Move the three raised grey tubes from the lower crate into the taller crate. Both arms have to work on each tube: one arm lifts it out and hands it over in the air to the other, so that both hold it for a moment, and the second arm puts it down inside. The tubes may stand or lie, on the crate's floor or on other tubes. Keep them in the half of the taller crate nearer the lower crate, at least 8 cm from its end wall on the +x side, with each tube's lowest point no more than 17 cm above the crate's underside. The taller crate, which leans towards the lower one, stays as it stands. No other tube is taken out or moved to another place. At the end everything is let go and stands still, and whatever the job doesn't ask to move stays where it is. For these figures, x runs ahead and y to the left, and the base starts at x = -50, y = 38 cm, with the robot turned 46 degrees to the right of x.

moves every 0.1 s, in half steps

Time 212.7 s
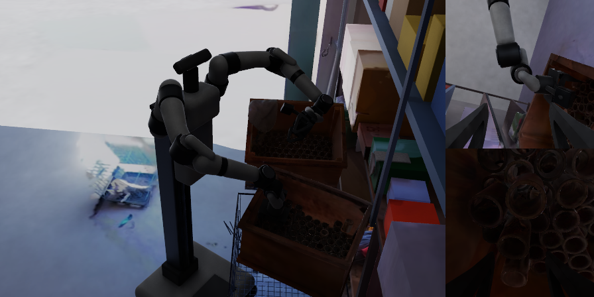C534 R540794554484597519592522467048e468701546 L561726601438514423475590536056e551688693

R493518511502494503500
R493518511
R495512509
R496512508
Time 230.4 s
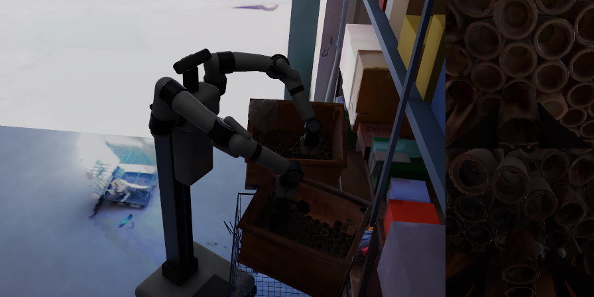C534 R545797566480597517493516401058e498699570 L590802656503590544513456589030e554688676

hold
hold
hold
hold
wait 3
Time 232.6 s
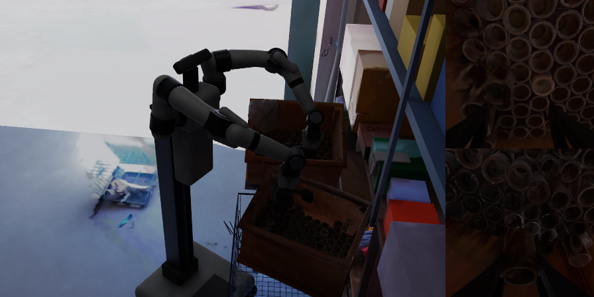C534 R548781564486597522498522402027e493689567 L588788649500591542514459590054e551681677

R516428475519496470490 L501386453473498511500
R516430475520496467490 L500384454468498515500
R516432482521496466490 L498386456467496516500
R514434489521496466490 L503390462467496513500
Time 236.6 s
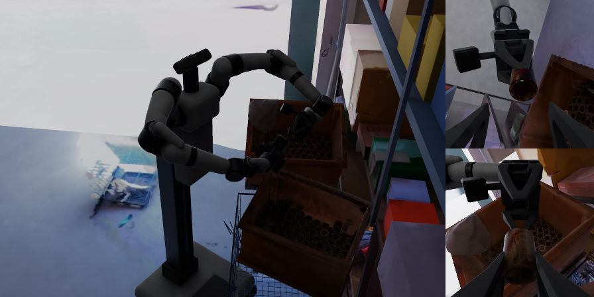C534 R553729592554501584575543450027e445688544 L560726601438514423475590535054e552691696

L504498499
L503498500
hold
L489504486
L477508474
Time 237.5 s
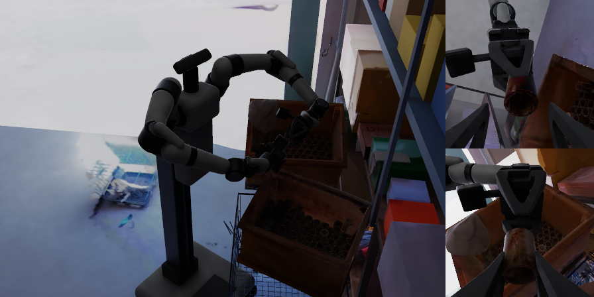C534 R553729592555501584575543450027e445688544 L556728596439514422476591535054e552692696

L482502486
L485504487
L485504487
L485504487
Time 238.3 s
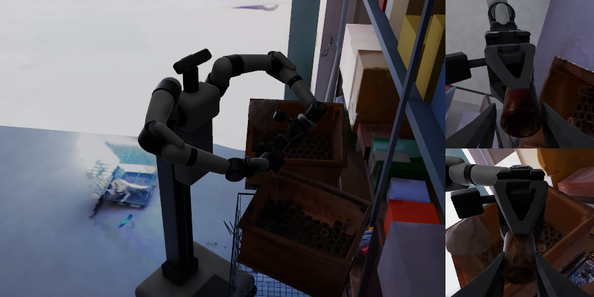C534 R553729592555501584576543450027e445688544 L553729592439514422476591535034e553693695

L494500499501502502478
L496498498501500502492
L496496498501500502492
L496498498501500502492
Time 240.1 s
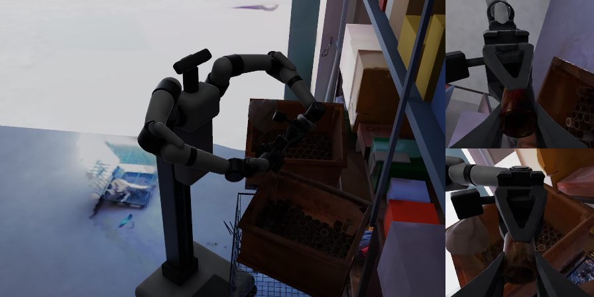C534 R553729591555502584575543450031e445688544 L553730592439514422475590536027e553693695

R500498500500500500532
R500498500500500500524 L503496500
R500498500500500500505 L512494503
L510494503
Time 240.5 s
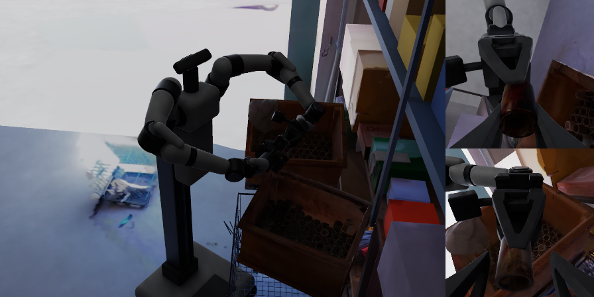C534 R553729591555502584575543450058e444687544 L551730592438514423475590536027e553692695

L507494502
L507496502
L504496502
L503496500
R488498481495500509500 L521494524511500494490
R476500460488502520500 L538492549521502488490
R475496451486504521500 L543490555522500486490
R485508451483504524500 L533500548524500486490
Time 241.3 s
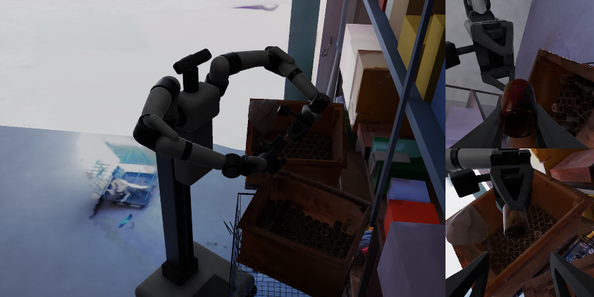C534 R550730585555515582569547445058e441683546 L558729600440529425482586547027e550687697

R491526459479502529500 L521516547530504484490
R496534460478504530500 L520522545535504480490
R501536466478502530500 L518518542534502481490
R504540466478502533500 L516522540534502481490
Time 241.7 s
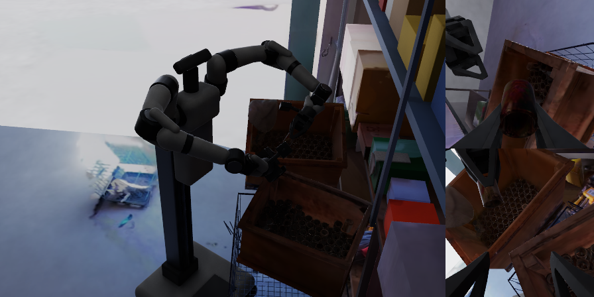C534 R549737577551537578557552437058e443679548 L562734609443553437495574567027e547682698

R506540465476504534500 L522526541535500480490
R507536467476504531500 L522524541535500480490
R507534467476502531500 L519522541535500480490
R506538465476502531500 L519524541535500480490
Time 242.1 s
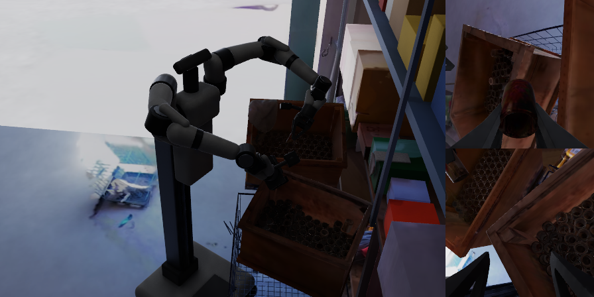C534 R549746569541560569543554428058e451676550 L566740617452574453505556583027e544678699

R505536468476502531500 L518524542535500480490
R505536468476502531500 L518524542535500480490
R506536465476502531500e556504510 L516526543536502482490
R503538472476502531500e557508511 L513528543536502482490
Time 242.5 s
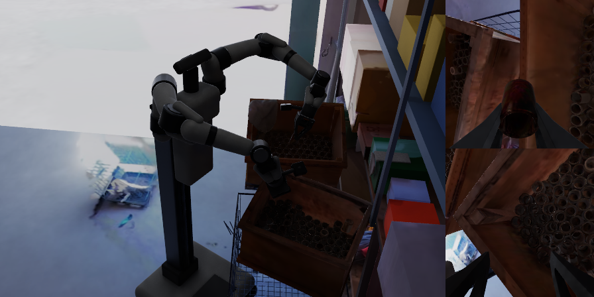C534 R549754562527578557530549418058e462676552 L571744626464589472511533594027e541675700

R503538478478504530500 L515530542536502482490
R497546487478502533500 L511536540536504482490
R494548489478502533500 L510542538535504480490
R490550500479502532500 L505554539536504482490
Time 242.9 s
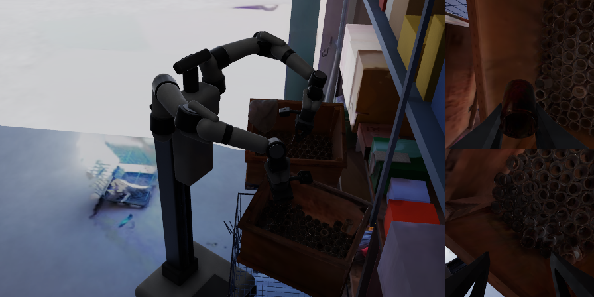C534 R549762559510589544518542411058e473678556 L574752635476597496514508599027e540673699

R484556505479502532500 L505560539536504482490
R488538504486500521500 L501540524524504489490
R489532509488500520500 L496542521520504490490
R483538508484502522500 L503554526523502487490
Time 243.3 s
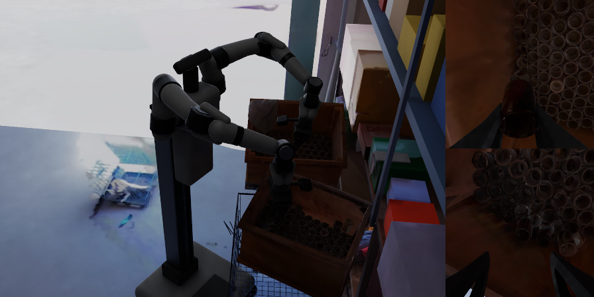C534 R547770559496594534510534406058e481682559 L576762641487598513515489598027e541673698

R483538508483502521500 L495560527523502490490
R482540519489500521500 L496560524523502490490
R484538512487502523500 L495568527524502489490
R485538510486502521500 L490570526524504491490
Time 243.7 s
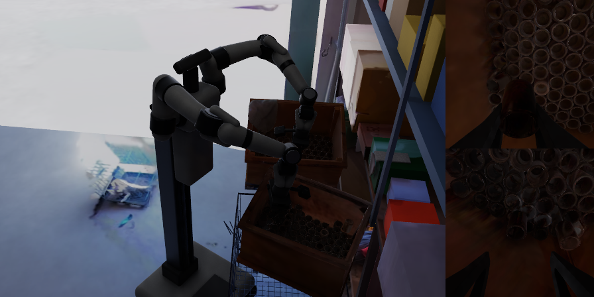C534 R543777561483596524505525403058e488686563 L577773647495596529514472595027e543675695

R488526514491500515500 L490546516515504496490
R491518512493500511500 L493536511512502496490
R490516503493502511500e524502527 L497536512511502494490
R488518501493502511500e525502531 L490540516513502497490
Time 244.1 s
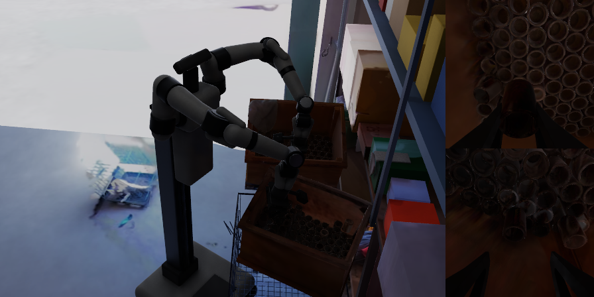C534 R540782562474595519502520402058e493689567 L577780649500593536513464592027e545677692

R496512511496500508500 L487532513512502499490
R505504513497500505500 L493524508509502498490
R499506506497500505500 L493520508508502497490
R495508504 L493520511506500498490
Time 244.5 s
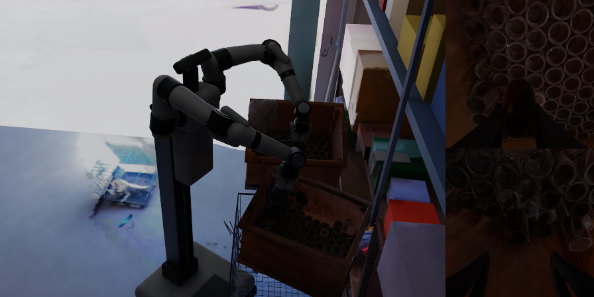C534 R541784564472594517501518402058e496691570 L577784651502592540512460591027e547679690

R494506502498500504500 L492518509507502499490
R497504502497502505500e513496523 L492516506506502501490
R496504501497500505500e515496526 L495516507507502499490
R501502507500500503500 L495516509506500498490
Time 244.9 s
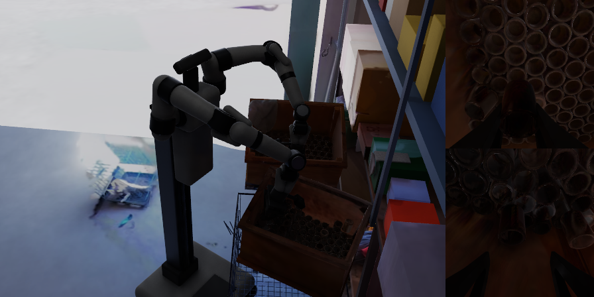C534 R538786563467593515500516401058e497691573 L577786651503591542513458590027e547680690

R508498507 L493512508
R502498503 L495508507
L495506504
R502498503 L495506504
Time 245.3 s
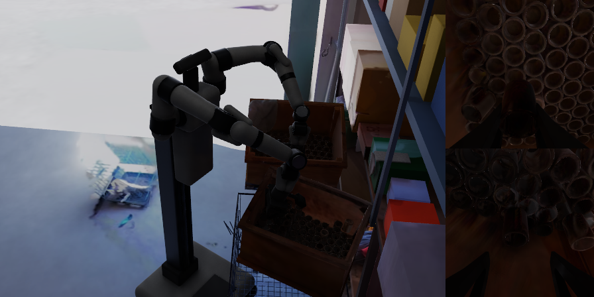C534 R539786564468593515500516401058e498691573 L577787652504590543512457589027e548680689

L494506502
L494504502
L494504502
L497500502
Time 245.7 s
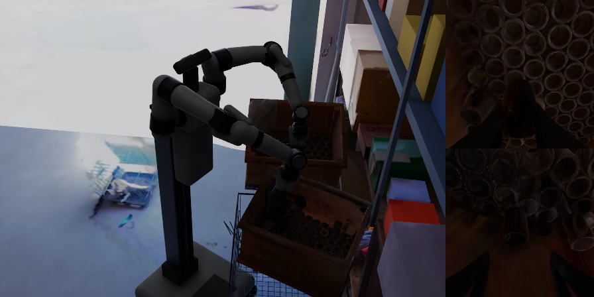C534 R539786564468593515500516401058e498692574 L576788652504590544512456589027e548681689

hold
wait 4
R498502504498502504500 L502522509
R495510507499504508500 L505544516
R493514511500504510500 L504552518
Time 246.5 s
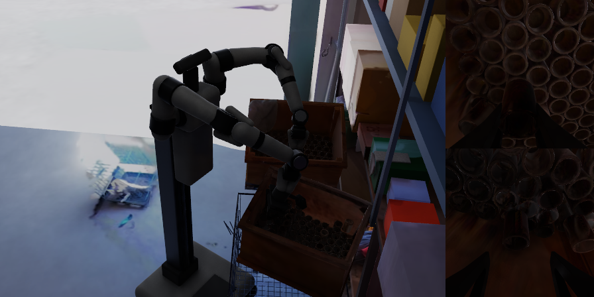C534 R539787564466593515498515401058e500694575 L576793654504590544514456589027e549683688

R493516511500504510500 L508542517
R493516508499506511500e522522531 L509528508500498500508
R493516508500506513500e523524536 L508524507
R492516506500504513500 L507516505
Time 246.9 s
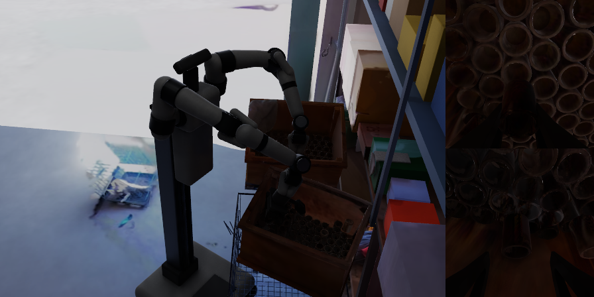C534 R538791565460590517493515401058e503699580 L577799656503589545513455588027e551686687

R495516509501506512500 L505512503
R495516509501504507500 L506506501
R495516509 L506502501
R492510503 L506500501
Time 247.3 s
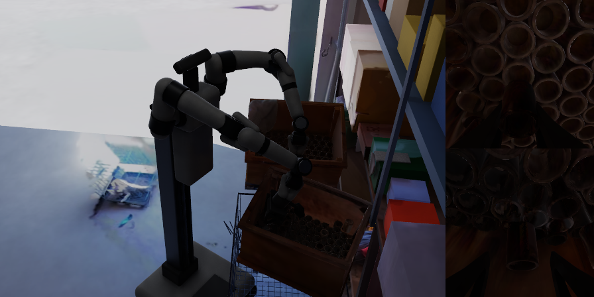C534 R538794567457588519490516402058e505703583 L577800656503589545513455588027e551687687

R494506499 L504500502497500500514
R496506498e501502512 L504500502
R496508498e501504512 L502500503
R500506500 L501498502500500500491
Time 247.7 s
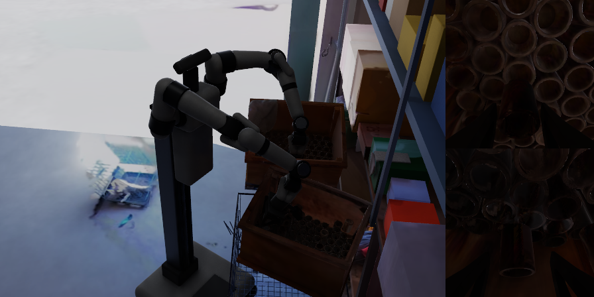C534 R536796566456588518489515402058e505705584 L577801656503590544513456589038e551687687

R502506506 L501496502500500500491
R501506502 L500496500500500500495
hold
hold
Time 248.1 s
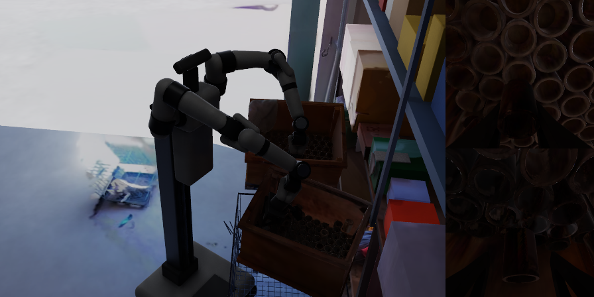C534 R536797567456588518489515402058e505705584 L577801656503590544513456589030e551687687

R502496499
R502496499
R500498497
hold
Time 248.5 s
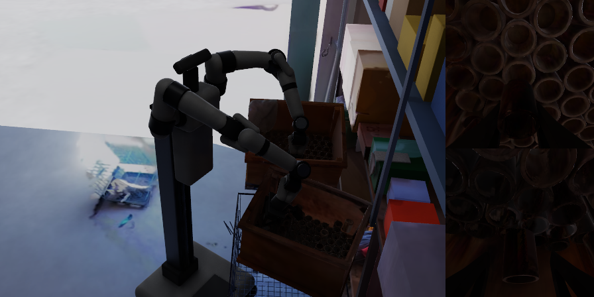C534 R536797567456588518489515402058e505705584 L577801657503590544513456589030e551687687

hold
R500496500500498500460 L500498500500500500526
R500496500500500500460 L500498500500500500526
R502496499500500500474 L500498500500500500515
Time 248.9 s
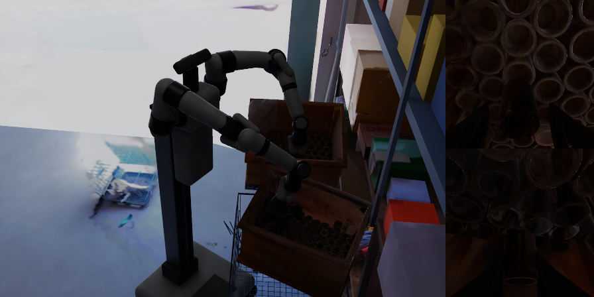C534 R536797567456588518490515402027e505705584 L577801657503590544513456589055e551687687

R502496499500500500492
R499498498500500500492
R498498501500500500492
hold
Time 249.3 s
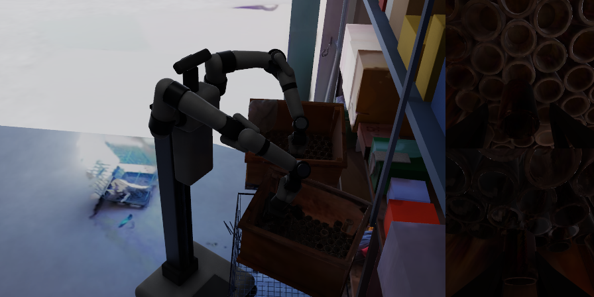C534 R536797567456588518490515402027e505705584 L577801657503590544513456589055e551687687

hold
hold
R503478495 L500480490
R507458489 L499462483
R509430483502500496490 L499442473
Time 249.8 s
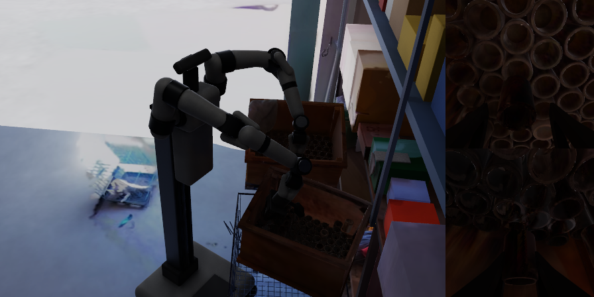C534 R538793567457588519491516402027e505701584 L577798656503589545513455588055e551686687

R510414480504500492490 L498432466
R513414475509498483490 L501414456490500503500
R519422475515496473490 L501398453481498508500
R517428479518496468490 L504386453473498514500
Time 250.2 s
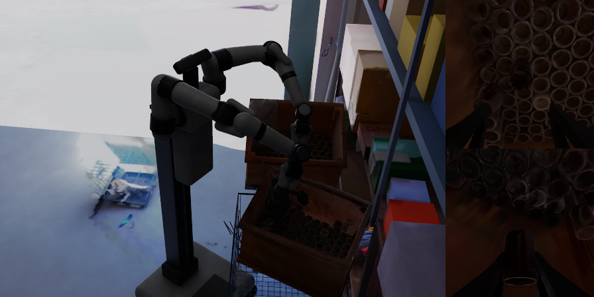C534 R541778564468591525497526403027e499687579 L576782647498593537515463592055e547679690

R516428475518496465490 L503384455468498515500
R516432478520496467490 L501388459467498516500
R514436486520498467490 L504392463468496515500
R514442505522496467490 L503404465468496515500
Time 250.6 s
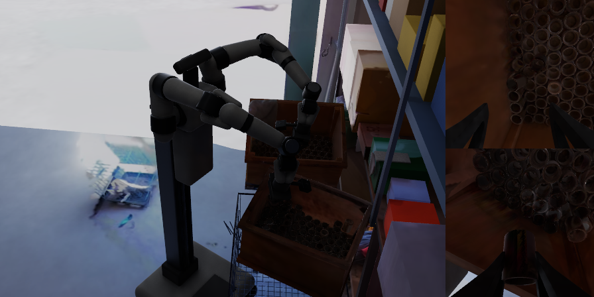C534 R544767562488592537508538408027e488675572 L575762639486598516517487598055e542674695

R512444509522496467490 L500414462467496516500
R510448515520496467490 L498428466468498518500
R509452524522496467490 L498436466468498518500
R508454529520494467490 L494450467466498519500
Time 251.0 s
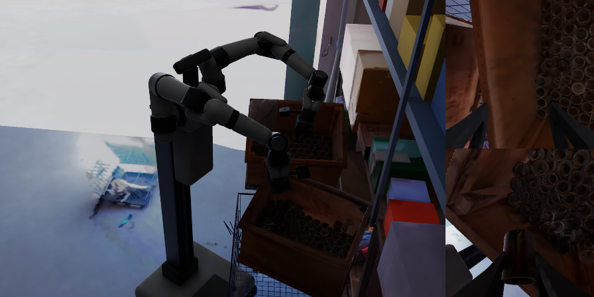C534 R546758567506586551523549416027e476669566 L574748631474596494516511598055e541673698

R508456529520496467490 L492464471465496520500
R508456529521496466490 L492470471465496520500
R509456528521496466490 L492470471466496519500
R507458528521496468490 L492468468466498519500
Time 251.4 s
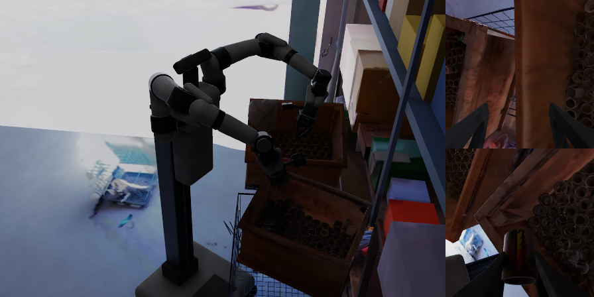C534 R548750574523574564539553424027e465666562 L571742625462588472511535593055e542675699

R508456532522496467490 L492470468465498520500
R509456534522494467490 L494470469465496520500
R506458533522494467490 L492470471465496520500
R504460535524494469490 L495468471465498520500
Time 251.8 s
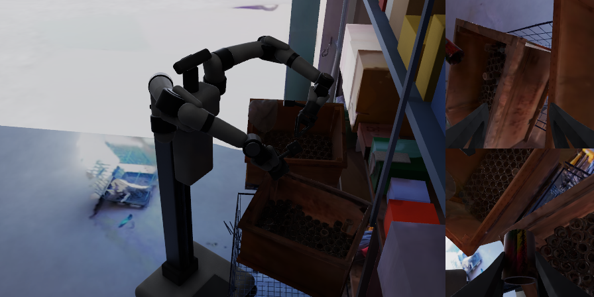C534 R551742581535557574555552434027e458667559 L569737619451573452504557582055e544678699

R504458535524494469490 L495468471465498520500
R506458533524494469490 L494470469466498519500
R506458533524494469490e473526473 L490468467465498520500
R504460535525494467490e478530472 L488468466465498520500
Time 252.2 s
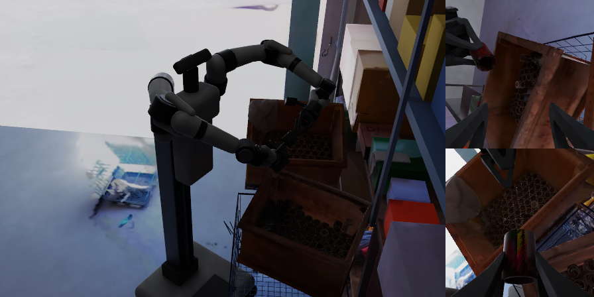C534 R553732588542535583569547445027e453670555 L568731613444552435493575566055e547682698

R503464533524494469490 L487476467466498519500
R499482518515496483490 L490488480480500510500
R498494507506500495490 L481490479481502512500
R500494500 L480486475479502512500
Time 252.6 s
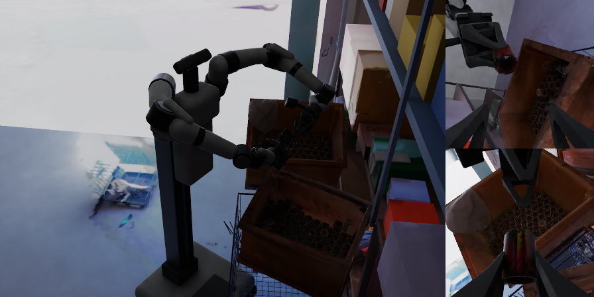C534 R553730592544524587575543450027e451674552 L566728608441535427485584553055e549686698

R500496500 L477490474477502513500
R502496499 L482496481482502509500
R500496497 L485494484486500508500
R500496497 L486494486489500506500
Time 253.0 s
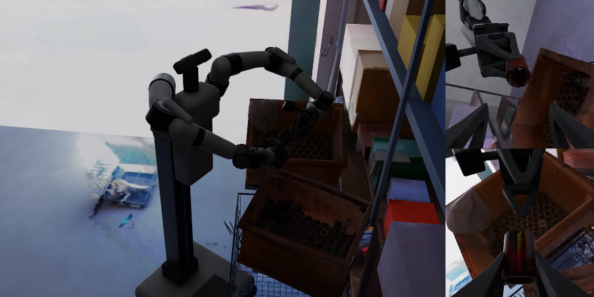C534 R553730592544523587575543450027e451674552 L563727604439522424479588543055e551690697

L490496487491500505500
L496496488492500503500
L497496490492498503500
L493494488492498503500e505516506
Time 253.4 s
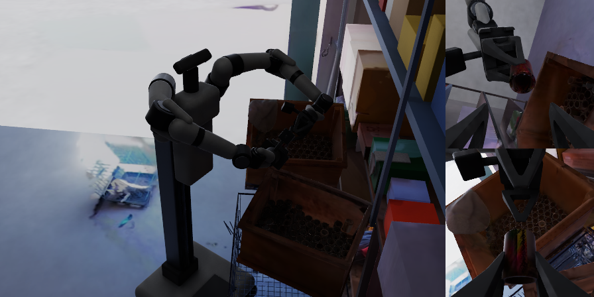C534 R553730592544523587575543450027e451674552 L561726602438516423477590537055e551692697

L493496488492500503500e505518506
L499502496
L500504500
L502496499
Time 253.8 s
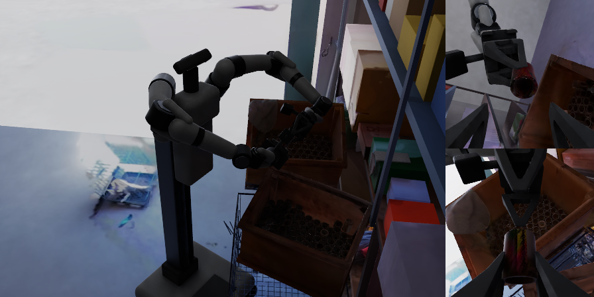C534 R553730591544523587575543450027e451674552 L560726601438514423475590536055e552694698

L502496499
L502496499
L502496499
L502496499
hold
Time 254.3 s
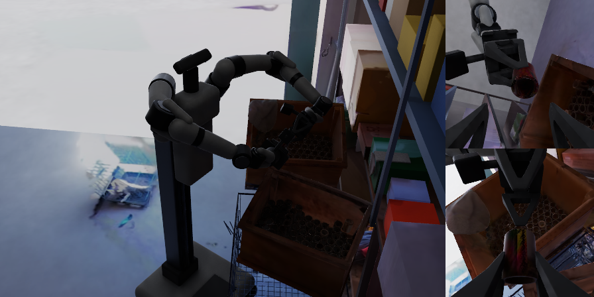C534 R553730591544523587575543450027e451674552 L561726601438514423476590535055e552694698

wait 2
L486504486
L473510473
L472508474
L478506479
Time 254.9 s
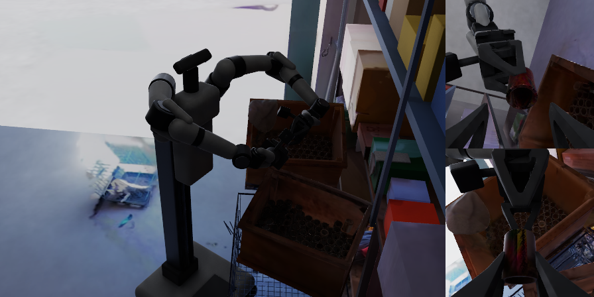C534 R553730591544523587575543450027e451674552 L557728597439514422476590535055e552695698

L480506480
L480506480
L483504485
L486504488
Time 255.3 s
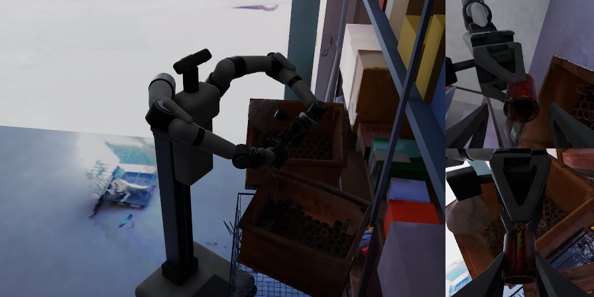C534 R553730591544523587575543450027e451674552 L554729594439514422476591535055e553695697

L486502488
L485504487
L485504487
L487502490
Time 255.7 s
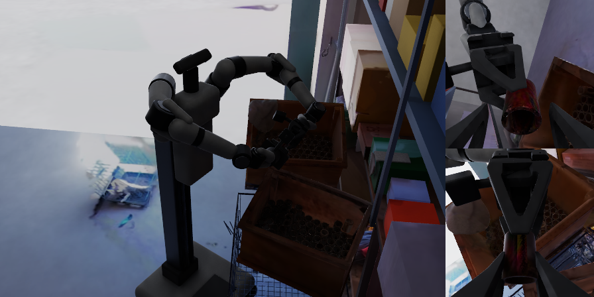C534 R553730591544523587575543450027e451674552 L553729592439514422476591535055e553696697

L491502495501500502463
L493502498501500502463
L496500501501502502476
L497498500501502502492
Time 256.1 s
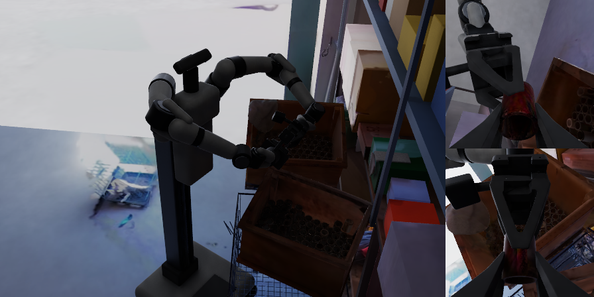C534 R553729591544523587575543450027e451674552 L552730591439514422476590535027e553696697

L497498500501502502492
L496498501501502502492
L496498501
L497496500
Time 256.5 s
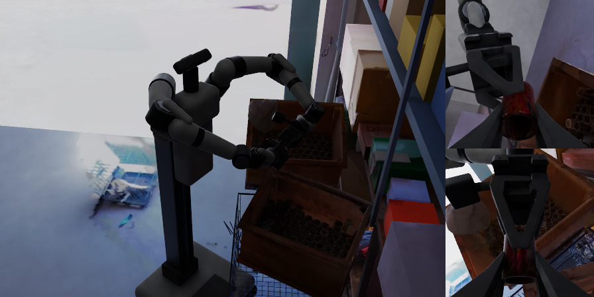C534 R553730591544523587575543450027e451674552 L552730591439514422475590536027e553696696

L497496500
L497496500
L497496500
hold
R500498500498500501530
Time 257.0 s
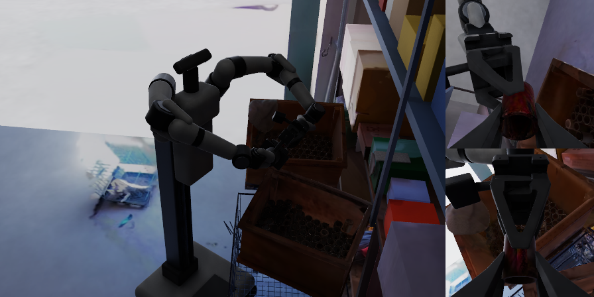C534 R553730591544523587575543450031e451674552 L552730591438514422475590536027e553696696

R500498500498498501530
R500498500500498500522
L503496500
R500498503 L503496500
